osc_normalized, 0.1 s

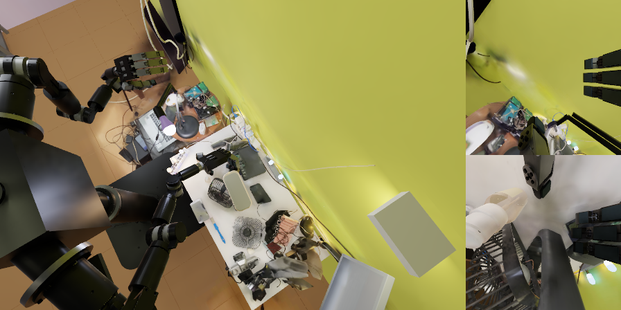R 444 -86 25, -24 -61 -76, -89 45 -7, 81, tips -112 -53 139, -133 -139 126, -109 -162 138, -86 -183 130. L 416 444 295, 78 2 -63, 63 -1 78, 114, tips -112 41 144, -161 174 130, -136 197 129, -109 216 121. Camera 393 -329 1278, 13 22 -97, 85 -52 0

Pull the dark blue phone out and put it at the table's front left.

[0.000, 0.000, 0.000, 0.000, 0.000, 0.000, -0.41, 0.000, 0.000, 0.000, 0.000, 0.000, 0.000, 0.000, 0.000, 0.000, 0.000, 0.000, 0.000, 0.000, 0.000, 0.000, 0.000, 0.000, 0.000, -1.00, 0.000, 0.000, 0.000, 0.000, 0.000, 0.000, 0.000, 0.000, 0.000, 0.000, 0.000, 0.000]
